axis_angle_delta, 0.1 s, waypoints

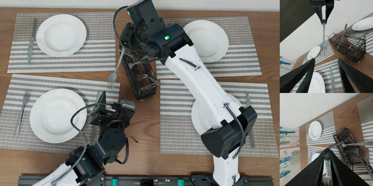R 435 76 261, 48 42 -77, -9 -85 -52, 13. L 259 121 205, 98 -1 -21, -12 -85 -52, 57. Camera 28 50 907, 34 -2 -94, 1 -100 2

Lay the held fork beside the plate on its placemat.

right position: -0.8 0.3 -1.2; rotation: -0.52 0.84 0.13 2.0; gripper: 0.0
left position: 0.0 0.5 0.1; rotation: 0.56 -0.39 0.73 1.4; gripper: 5.7
